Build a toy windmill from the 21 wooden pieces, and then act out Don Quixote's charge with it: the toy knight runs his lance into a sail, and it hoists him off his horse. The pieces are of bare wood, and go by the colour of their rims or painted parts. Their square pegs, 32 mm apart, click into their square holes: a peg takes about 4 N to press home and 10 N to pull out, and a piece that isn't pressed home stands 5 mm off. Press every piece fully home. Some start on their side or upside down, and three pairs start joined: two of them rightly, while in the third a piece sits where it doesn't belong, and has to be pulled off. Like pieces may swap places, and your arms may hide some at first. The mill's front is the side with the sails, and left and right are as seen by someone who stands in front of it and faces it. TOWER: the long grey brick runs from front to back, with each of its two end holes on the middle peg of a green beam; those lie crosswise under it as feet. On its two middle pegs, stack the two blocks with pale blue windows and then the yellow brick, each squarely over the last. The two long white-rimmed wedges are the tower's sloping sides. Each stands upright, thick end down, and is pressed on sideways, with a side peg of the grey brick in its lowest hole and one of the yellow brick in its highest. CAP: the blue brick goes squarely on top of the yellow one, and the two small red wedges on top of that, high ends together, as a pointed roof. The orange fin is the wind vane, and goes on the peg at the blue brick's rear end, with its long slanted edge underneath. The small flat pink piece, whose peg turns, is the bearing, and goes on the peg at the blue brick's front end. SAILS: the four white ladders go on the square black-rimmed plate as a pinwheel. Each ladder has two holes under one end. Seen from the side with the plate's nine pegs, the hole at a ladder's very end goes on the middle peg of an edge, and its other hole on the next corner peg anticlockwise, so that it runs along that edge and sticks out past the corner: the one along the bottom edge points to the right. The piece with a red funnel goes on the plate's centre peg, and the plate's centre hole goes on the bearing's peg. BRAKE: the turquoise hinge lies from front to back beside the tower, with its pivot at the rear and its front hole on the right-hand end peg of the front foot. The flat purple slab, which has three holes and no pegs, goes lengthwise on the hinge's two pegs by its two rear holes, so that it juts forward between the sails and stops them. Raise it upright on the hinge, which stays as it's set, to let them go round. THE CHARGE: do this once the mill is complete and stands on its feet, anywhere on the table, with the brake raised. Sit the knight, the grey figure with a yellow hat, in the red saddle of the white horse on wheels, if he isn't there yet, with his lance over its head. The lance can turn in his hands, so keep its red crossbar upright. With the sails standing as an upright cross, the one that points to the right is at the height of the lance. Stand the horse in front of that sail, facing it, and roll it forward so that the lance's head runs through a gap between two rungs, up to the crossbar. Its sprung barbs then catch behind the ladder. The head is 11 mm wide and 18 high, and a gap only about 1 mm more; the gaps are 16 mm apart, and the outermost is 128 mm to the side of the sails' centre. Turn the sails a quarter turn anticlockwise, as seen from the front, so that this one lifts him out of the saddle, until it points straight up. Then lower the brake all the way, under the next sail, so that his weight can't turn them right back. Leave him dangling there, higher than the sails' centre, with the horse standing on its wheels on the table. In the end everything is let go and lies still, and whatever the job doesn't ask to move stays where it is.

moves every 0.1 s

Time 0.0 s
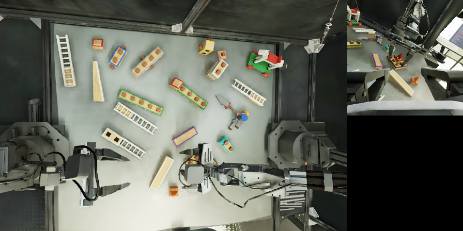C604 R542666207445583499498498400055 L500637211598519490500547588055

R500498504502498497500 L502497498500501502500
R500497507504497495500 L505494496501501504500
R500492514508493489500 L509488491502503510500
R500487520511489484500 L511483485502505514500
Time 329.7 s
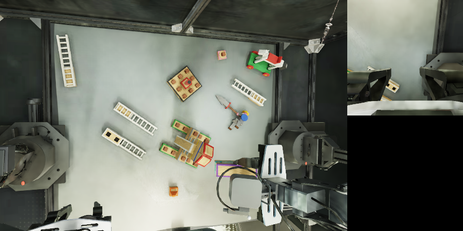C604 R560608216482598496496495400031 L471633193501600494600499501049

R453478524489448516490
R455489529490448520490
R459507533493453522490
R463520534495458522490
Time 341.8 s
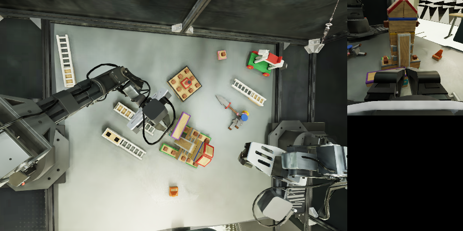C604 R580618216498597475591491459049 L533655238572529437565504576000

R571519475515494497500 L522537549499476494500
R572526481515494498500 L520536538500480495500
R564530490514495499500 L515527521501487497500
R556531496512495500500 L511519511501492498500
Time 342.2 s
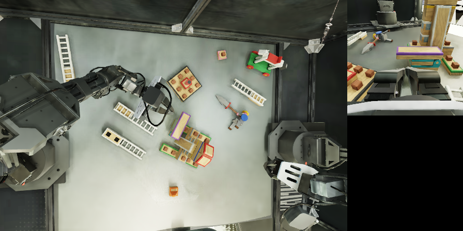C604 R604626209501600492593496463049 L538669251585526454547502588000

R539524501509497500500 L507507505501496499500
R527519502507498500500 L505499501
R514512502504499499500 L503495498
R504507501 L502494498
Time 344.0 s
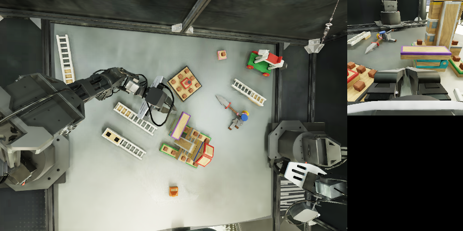C604 R614632210501600499594499465049 L541669251586526456545501589000

L514507492
L515509491
L512509493
L509507494
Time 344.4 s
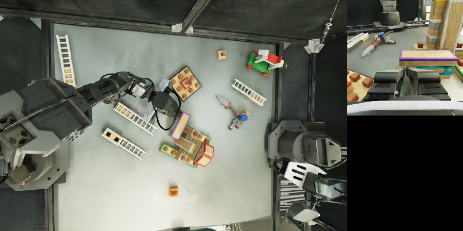C604 R614632210501600499594499465049 L546670248586525456545500589000

L505502498
L502498499
L501490500
L500484499
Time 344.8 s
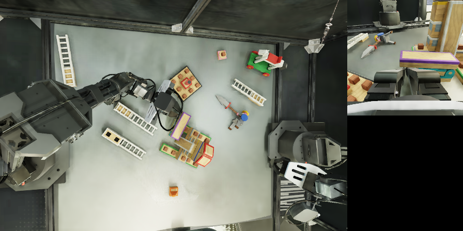C604 R614632210501600499594499465049 L547668248586526456545500589000

L500479497
L498479495
L497481493
L496481491
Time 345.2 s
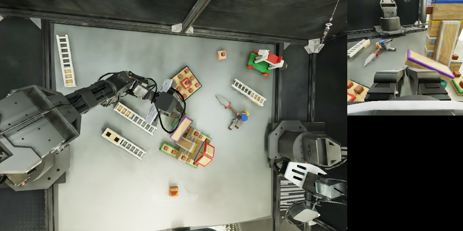C604 R614632210501600499594499465049 L546661247586526457545500589000

L495482489
L494483487
L493485485
L493486484
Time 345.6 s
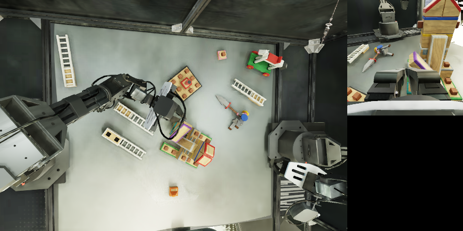C604 R614632210501600499594499465049 L544654244587526457545499589000

L493489482
L492490481
L491492480
L491493479
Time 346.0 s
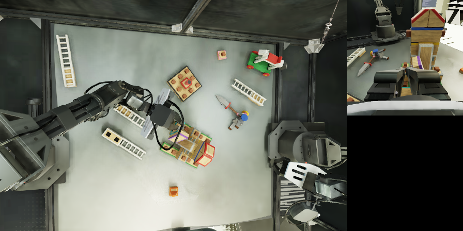C604 R614632210501600499594499465049 L542650238586525457545499589000

L491496480
L491498480
L492501484
L493503487
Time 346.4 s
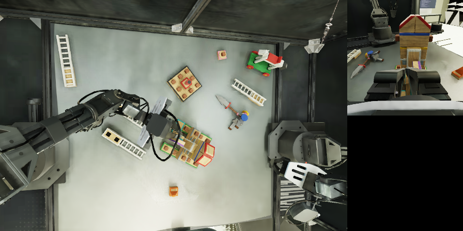C604 R614632210501600499594499465049 L539648233586525457545500589000

L495503494
L496503500
L493502505
L489501509
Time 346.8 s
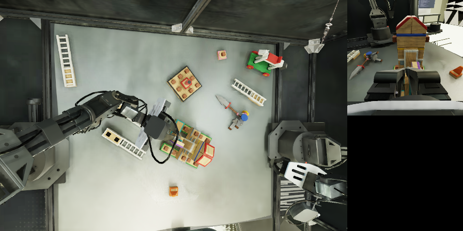C604 R614632210501600499594499465049 L538647232586525456546499589000

L485501511
L483501512
L486501509
L489502507
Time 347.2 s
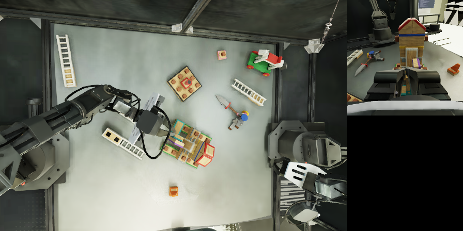C604 R614632210501600499594499465049 L533645236586525456546498589000

L493504503
L495505502
L497506502498499502500
L498505502498499502500
L498506502498499502500
L498507502498499502500
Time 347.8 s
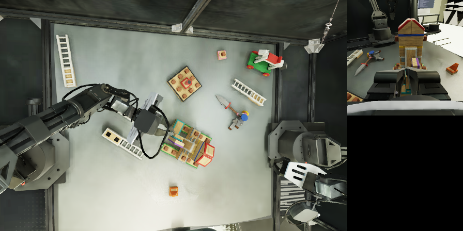C604 R614632210501600499594499465049 L532645236586525456546499589000

L498506502
L499505501
L499503500
L500502500
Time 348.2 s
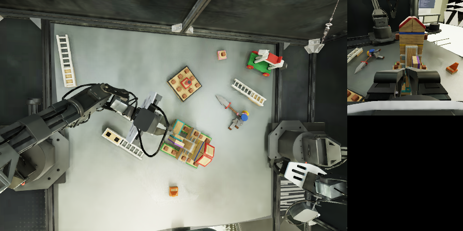C604 R614632210501600499594499465049 L532646236586526456546500589000

hold
hold
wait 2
L492499498501502502500
L485498497501503504500
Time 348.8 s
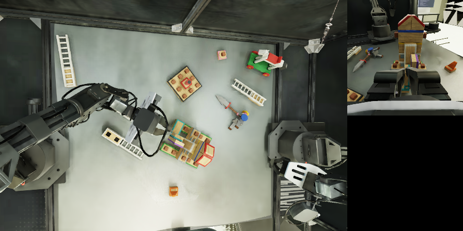C604 R614632210501600499594499465049 L530647236585527455547502588000

L468498493505506508540
L454498490508508512540
L439507491512509519540
L429516492516509524524
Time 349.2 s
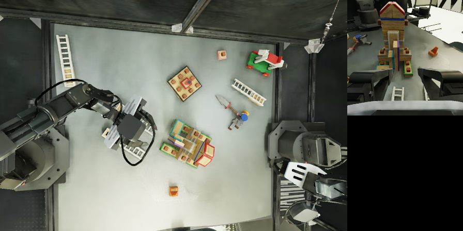C604 R614632210501600499594499465049 L513648232574546450554504584046

L425528497519507527511
L426536502522505528500
L436537507521503525500
L445535510520501521500
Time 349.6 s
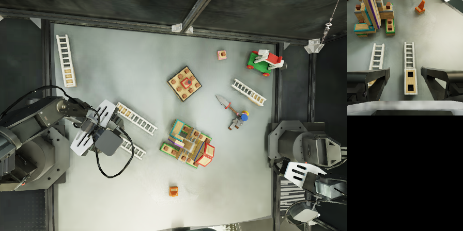C604 R614632210501600499594499465049 L489659232552576461557503582053

L461528509516500515500
L474521509512500510500
L488511505507501505500
L495505502503501503500
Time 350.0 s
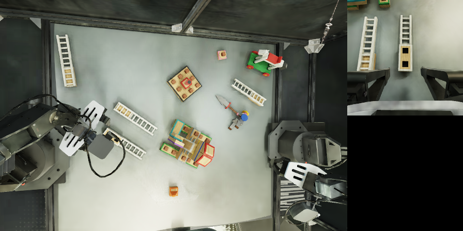C604 R614632210501600499594499465049 L480665235542586471556500583053

L499502500
hold
hold
hold
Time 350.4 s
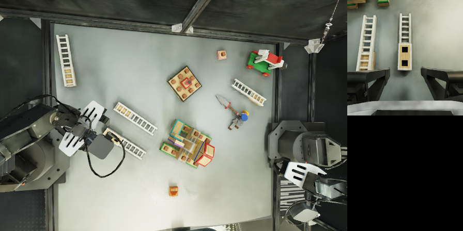C604 R614632210501600499594499465049 L480666235542586472556500583053

hold
hold
hold
L502502499
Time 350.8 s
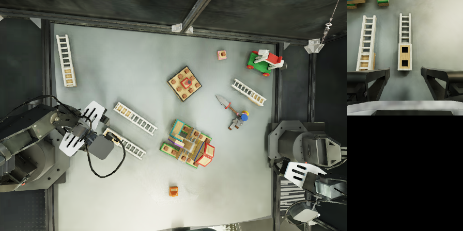C604 R614632210501600499594499465049 L480666235542587472557500582053

L503504499
L505508497
L506511496
L506515493
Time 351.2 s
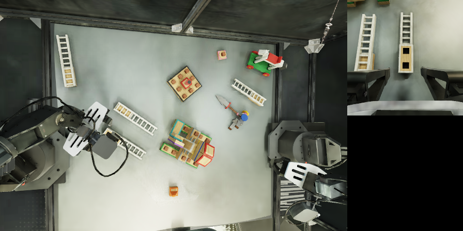C604 R614632210501600499594499465049 L482669234541587472556500583053

L507516493
L507516494
L506515494
L505512495
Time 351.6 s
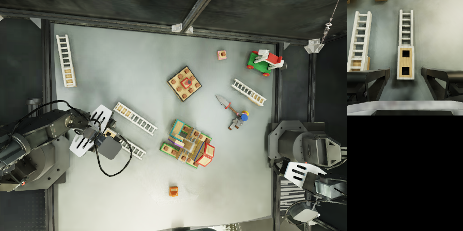C604 R614632210501600499594499465049 L484674232541587472556500583053

L504510496
L503506497
L502504497
L501502498
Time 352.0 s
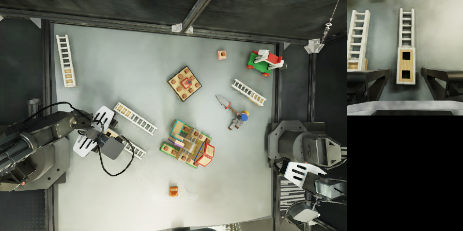C604 R614632210501600499594499465049 L485676232541587472556500583053

L499502498
hold
hold
hold
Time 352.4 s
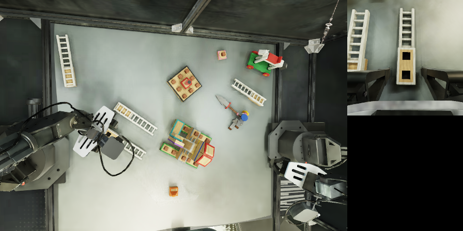C604 R614632210501600499594499465049 L485677232541587472556500583053

hold
hold
hold
hold
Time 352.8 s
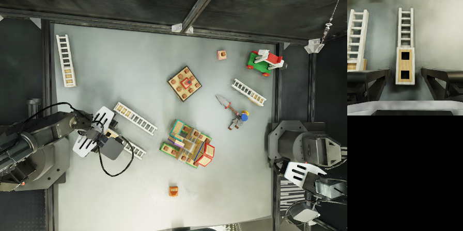C604 R614632210501600499594499465049 L485677231541587472556500583053

hold
L500500500500500499460
L500500500500500499460
L500499501500500499460
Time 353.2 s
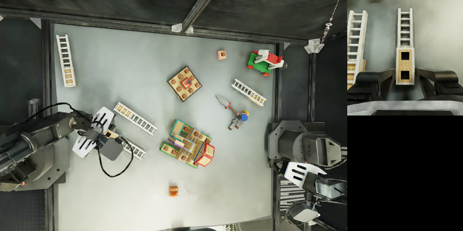C604 R614632210501600499594499465049 L485677231542586471557500582031

L500499501500499500470
L500500501500499500470
L500500501500499500470
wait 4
R498496496497505499500
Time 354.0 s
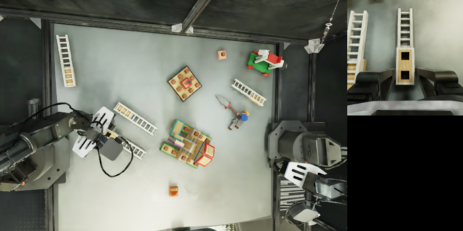C604 R613631209501600499593498465049 L485677231542586472557499582031

R497493493494510497500
R492487485488521493500
R487484480483530490500
R480483475478539485500
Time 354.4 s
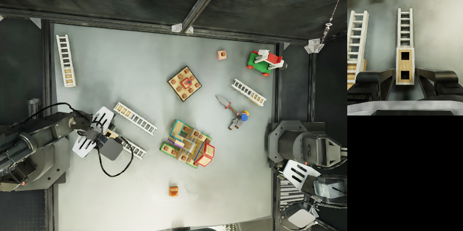C604 R610627204508598483580483442049 L485677231542586472556500583031

R474482473475545482500
R468483476473547480500 L500500499
R464484479473547479500 L500499500
R459484486472546478500 L500496500
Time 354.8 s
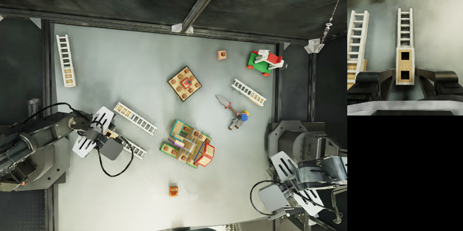C604 R601623196512587452535451420049 L485676231542586472556500583031

R455484491471546477500 L500493500
R451483500470545476500 L504487503504506499490
R448483507470544476500 L507481507507511497490
R445482517468542475500 L515471514516520494490
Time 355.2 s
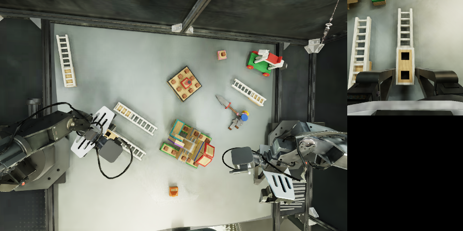C604 R583618195498559419465424445049 L486672233541587474562494578031

R444482524467541475500 L521464519523528492490
R443483535466540475500 L528454523531536490490
R443484543465539476500 L533446527536541489490
R446487553463538477500 L536440527539543489490
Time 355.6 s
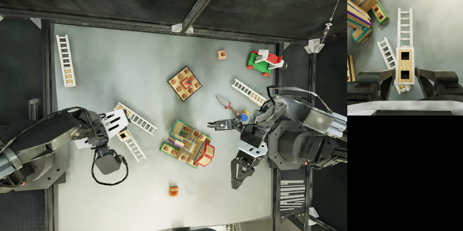C604 R563614207470529409425434504049 L495656241543590488585464538031

R449489560463536479500 L538437526541542489490
R454493567463533480500 L539433523542540489490
R458495570463531482500 L540431520543539489490
R463499572462529484500 L543429518544537489490
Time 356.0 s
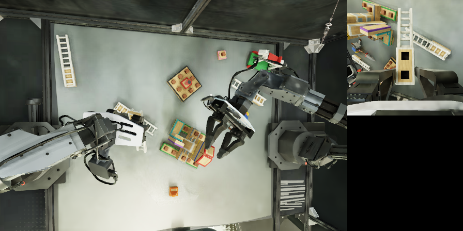C604 R547614229439502421424471558049 L507635248552585510583452472031

R466502575462528486500 L545430516545535489490
R472504569466524490500 L544439512542530490490
R477505562471521492500 L543447509538526490490
R484503546479515495500 L536463505529520492490
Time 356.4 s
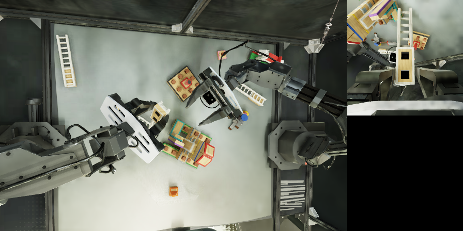C604 R536618250419486443442510581049 L520617252567570526561470427031

R489501533485511498500 L529475503521514494490
R495497519492506500500 L518485501511508497490
R499494510497503501500 L511489499506504498490
R502493505 L507491499503502498490
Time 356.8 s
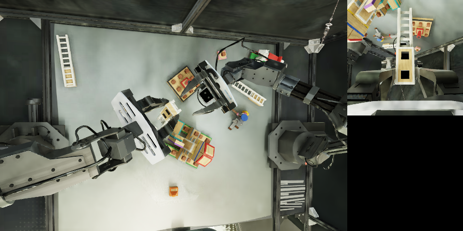C604 R534620256415483450447520583049 L525613253570565529554478419031

R502492504 L506492499502502498490
R502492504 L506493499
R503493504 L506492499
R503492503 L504495500
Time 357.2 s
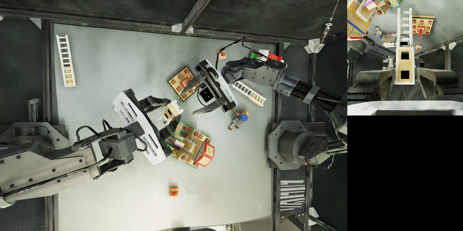C604 R534620257415483451448520583049 L526612253571564529553478418031

R502493501 L503497499
R502493500 L501498499
R501495499
R501497499
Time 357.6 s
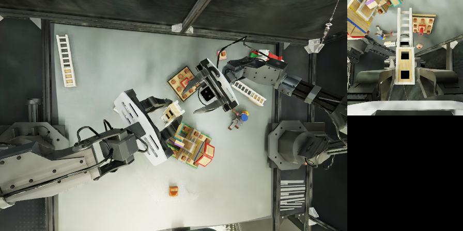C604 R534619257415482451448519583049 L526612253572563528552478418031

hold
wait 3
R498501498
R496499497
R492499494499500500500
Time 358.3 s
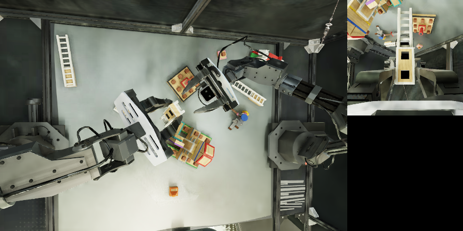C604 R534618257414482451448519584049 L526612253572563528552478417031

R488499491
R484498488
R481498485499499500500
R480499486
